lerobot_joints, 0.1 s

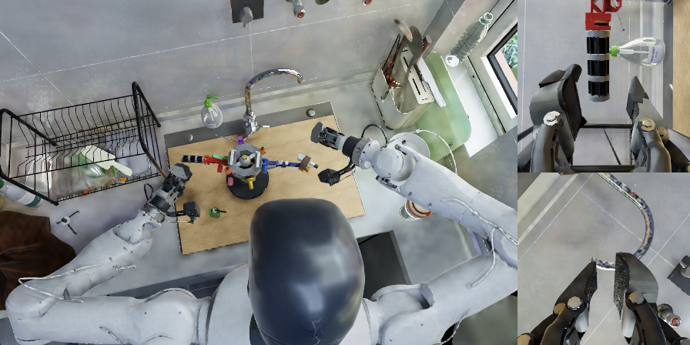R joints 49 -36 -50 -113 -107 -3 -6, 503 -102 281, 57 69 -45, -15 62 77, 15. L joints -23 -1 62 -115 106 40 3, 415 290 177, 84 -54 -7, -11 -5 -99, 38. Camera 50 48 1243, 32 1 -95, 1 -100 -1
{"right_j1.pos": 48.8, "right_j2.pos": -36.3, "right_j3.pos": -50.0, "right_j4.pos": -112.6, "right_j5.pos": -107.3, "right_j6.pos": -2.6, "right_j7.pos": -5.6, "right_grip.pos": 12, "left_j1.pos": -22.9, "left_j2.pos": -0.9, "left_j3.pos": 61.8, "left_j4.pos": -114.7, "left_j5.pos": 105.9, "left_j6.pos": 39.6, "left_j7.pos": 3.1, "left_grip.pos": 31}

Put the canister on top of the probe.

{"right_j1.pos": 48.8, "right_j2.pos": -36.3, "right_j3.pos": -50.0, "right_j4.pos": -112.6, "right_j5.pos": -107.3, "right_j6.pos": -2.6, "right_j7.pos": -5.6, "right_grip.pos": 13, "left_j1.pos": -26.1, "left_j2.pos": 6.9, "left_j3.pos": 57.6, "left_j4.pos": -122.9, "left_j5.pos": 100.9, "left_j6.pos": 23.4, "left_j7.pos": 4.3, "left_grip.pos": 32}
